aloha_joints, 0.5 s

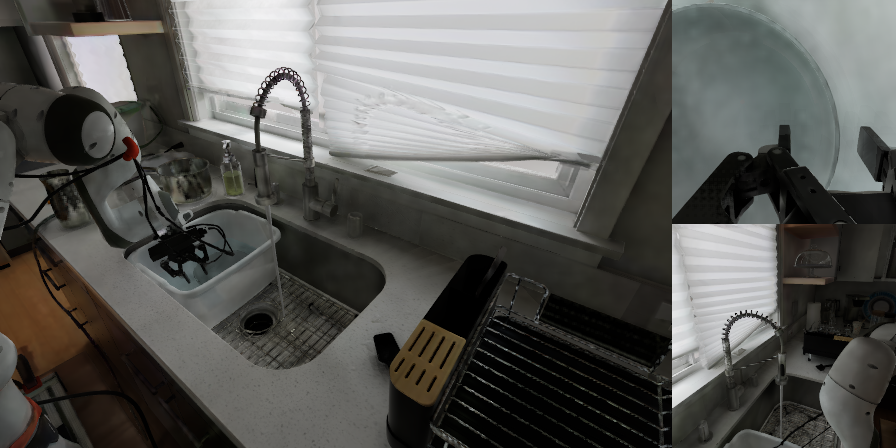R joints 25 37 14 -115 -45 144 7, 476 335 -157, 17 -22 -96, -90 36 -24, 49. Camera 136 -553 543, 64 56 -52, 65 -76 -1
[0.433, 0.646, 0.238, -1.999, -0.785, 2.514, 0.128, 0.59]

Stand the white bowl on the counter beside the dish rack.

[0.430, 0.645, 0.236, -2.006, -0.786, 2.534, 0.141, 0.59]
